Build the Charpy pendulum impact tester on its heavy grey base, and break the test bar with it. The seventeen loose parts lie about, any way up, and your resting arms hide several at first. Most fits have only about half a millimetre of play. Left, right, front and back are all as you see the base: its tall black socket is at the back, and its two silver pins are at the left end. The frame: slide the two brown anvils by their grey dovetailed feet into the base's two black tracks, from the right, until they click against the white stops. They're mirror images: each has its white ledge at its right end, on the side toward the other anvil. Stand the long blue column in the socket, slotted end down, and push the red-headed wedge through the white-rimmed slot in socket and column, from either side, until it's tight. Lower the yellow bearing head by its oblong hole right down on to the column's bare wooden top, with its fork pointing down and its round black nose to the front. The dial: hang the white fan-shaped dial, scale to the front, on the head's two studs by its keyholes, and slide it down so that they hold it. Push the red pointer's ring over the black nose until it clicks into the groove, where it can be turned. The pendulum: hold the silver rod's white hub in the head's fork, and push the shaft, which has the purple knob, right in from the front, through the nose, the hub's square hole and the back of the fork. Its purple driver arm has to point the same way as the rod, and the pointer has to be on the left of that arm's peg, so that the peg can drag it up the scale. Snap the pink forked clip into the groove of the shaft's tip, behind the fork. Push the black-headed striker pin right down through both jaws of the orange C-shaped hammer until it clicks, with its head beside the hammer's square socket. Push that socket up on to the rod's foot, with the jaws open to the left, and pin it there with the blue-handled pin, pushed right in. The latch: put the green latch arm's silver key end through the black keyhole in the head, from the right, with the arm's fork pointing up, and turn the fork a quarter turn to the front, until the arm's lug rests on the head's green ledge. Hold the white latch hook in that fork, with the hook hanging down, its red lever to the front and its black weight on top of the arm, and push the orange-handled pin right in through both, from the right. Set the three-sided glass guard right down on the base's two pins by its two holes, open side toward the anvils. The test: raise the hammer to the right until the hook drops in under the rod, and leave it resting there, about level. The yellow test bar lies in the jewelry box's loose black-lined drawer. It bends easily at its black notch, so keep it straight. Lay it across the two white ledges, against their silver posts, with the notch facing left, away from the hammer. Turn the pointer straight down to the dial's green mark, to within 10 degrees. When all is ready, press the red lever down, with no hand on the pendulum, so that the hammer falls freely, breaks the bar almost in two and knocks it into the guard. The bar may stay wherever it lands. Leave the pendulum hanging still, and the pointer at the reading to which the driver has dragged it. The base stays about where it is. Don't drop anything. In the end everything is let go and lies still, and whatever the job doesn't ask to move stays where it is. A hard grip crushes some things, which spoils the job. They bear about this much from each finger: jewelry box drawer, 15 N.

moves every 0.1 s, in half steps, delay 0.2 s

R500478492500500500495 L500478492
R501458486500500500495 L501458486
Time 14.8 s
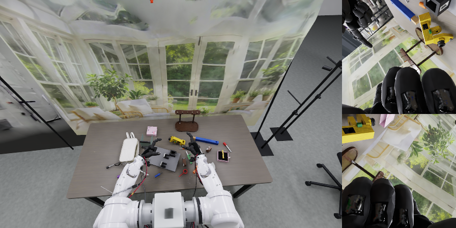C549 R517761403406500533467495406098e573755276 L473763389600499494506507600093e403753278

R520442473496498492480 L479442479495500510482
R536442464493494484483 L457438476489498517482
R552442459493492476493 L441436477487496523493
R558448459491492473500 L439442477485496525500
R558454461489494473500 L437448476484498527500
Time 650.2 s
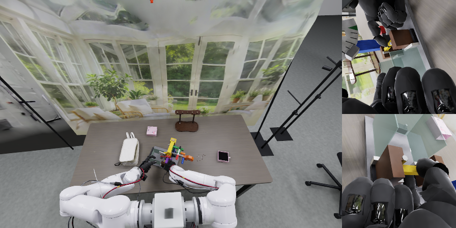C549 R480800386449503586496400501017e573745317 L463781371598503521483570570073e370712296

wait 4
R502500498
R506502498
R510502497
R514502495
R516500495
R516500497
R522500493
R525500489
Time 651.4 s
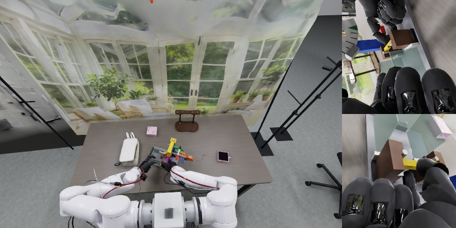C549 R483800385448503586496400501017e575744316 L462781371598503521483570570073e370712296

R525500489
R516500495
R512500497
R514500495
R516498493
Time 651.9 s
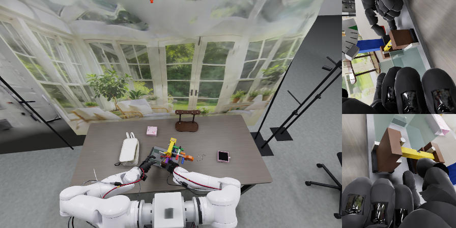C549 R487800383448503586496400501017e579743314 L462781371598503521483570570073e370712296

R516500493
R516500495
R512500497
R506500498
hold
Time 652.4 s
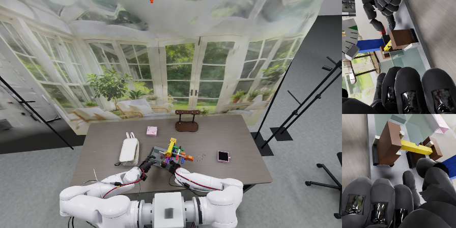C549 R490800382448503586496400501017e581742313 L462781371598503521483570570073e370712296

hold
hold
L500484506492490502460
L501466514484480503460
L507448520484478501478
L509446521484478501500
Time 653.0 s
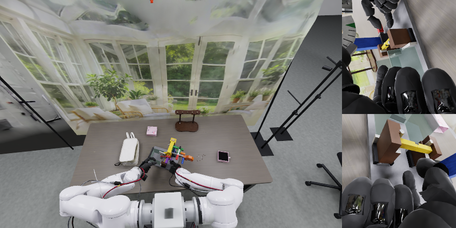C549 R491800381449503586496400501017e582742313 L462780372596506526478573565042e370711297

L509450521482476501500
L513448521482478499500
L523458523488484499500
L525470523494490500500
L525480517496492500500
